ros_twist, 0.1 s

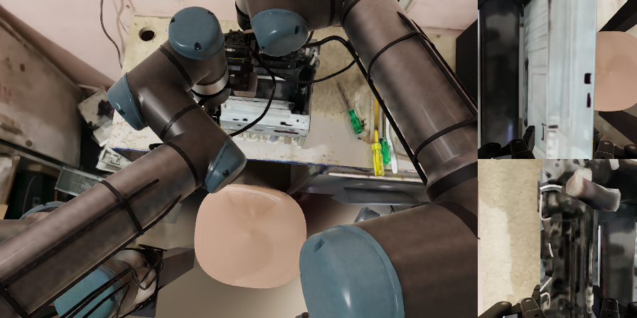R 563 31 180, -1 0 -100, -100 3 1, 58. L 411 103 162, -2 -1 -100, -100 4 1, 62. Camera 146 15 893, 21 4 -98, 9 -100 -2

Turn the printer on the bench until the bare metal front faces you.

right_twist: {linear: {x: 0.001, y: 0.003, z: 0.003}, angular: {x: 0.00, y: 0.00, z: 0.00}}
right_gripper: {position: 0.018}
left_twist: {linear: {x: 0.000, y: 0.000, z: 0.000}, angular: {x: 0.00, y: 0.00, z: 0.00}}
left_gripper: {position: 0.021}
